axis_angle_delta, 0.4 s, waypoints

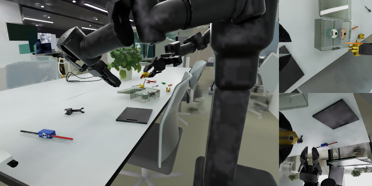R 391 15 162, 33 87 -37, 21 32 93, 24. L 476 201 132, -43 -59 -68, -89 43 18, 22. Camera 89 833 297, 38 -89 -28, -92 -39 -1

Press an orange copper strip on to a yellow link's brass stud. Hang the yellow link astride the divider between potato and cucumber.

right position: 0.0 -1.2 -0.1; rotation: 0.02 0.68 -0.74 17.5; gripper: 1.2
left gripper: 2.2
